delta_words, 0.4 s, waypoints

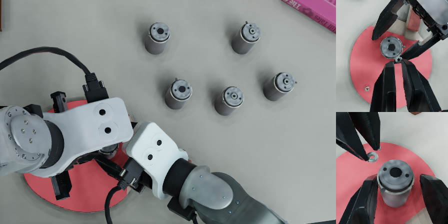R 31 691 137, -77 41 48, 53 1 84, 45. L 14 643 118, 47 87 15, 30 0 -95, 7. Camera 733, 16 96 25, 99 -16 0

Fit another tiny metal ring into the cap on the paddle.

R left 1 up 5 away 2 tipaway 1 tipleft 1 open 1 L right 1 up 4 away 2 tipaway 0 close 4
